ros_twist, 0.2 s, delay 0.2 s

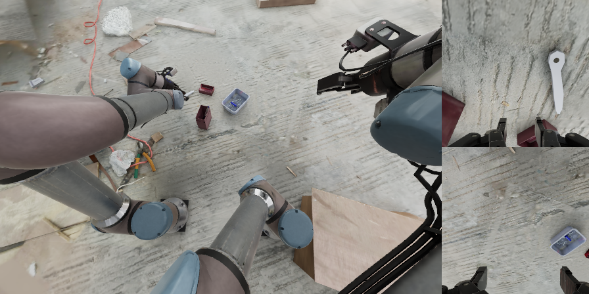R 378 -298 429, 49 -1 -87, -2 100 -2, 87. L 619 240 96, 30 -44 -84, 85 52 3, 38. Camera 79 -3 754, 34 4 -94, 5 -100 -2

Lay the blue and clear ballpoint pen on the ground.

right_twist: {linear: {x: 0.000, y: 0.000, z: 0.000}, angular: {x: 0.00, y: 0.00, z: 0.00}}
right_gripper: {position: 0.087}
left_twist: {linear: {x: -0.148, y: -0.126, z: 0.098}, angular: {x: 0.30, y: 0.10, z: -0.71}}
left_gripper: {position: 0.038}
